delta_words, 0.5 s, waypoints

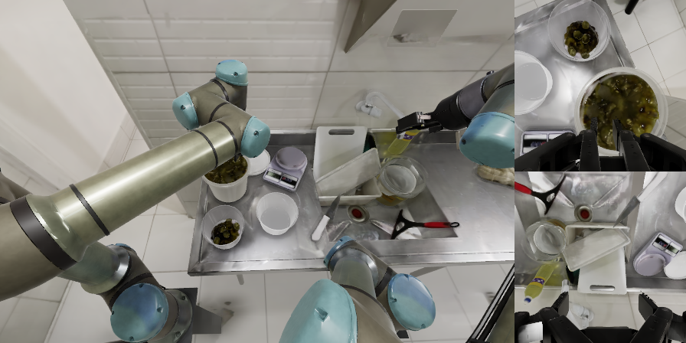R 429 400 443, -1 86 50, -100 2 -5, 88. L -83 570 499, -8 100 4, -90 -9 42, 22. Camera 828, 0 80 60, 100 0 0

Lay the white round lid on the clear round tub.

L left 8 up 44 away 68 tipnear 1 tipright 1 close 1
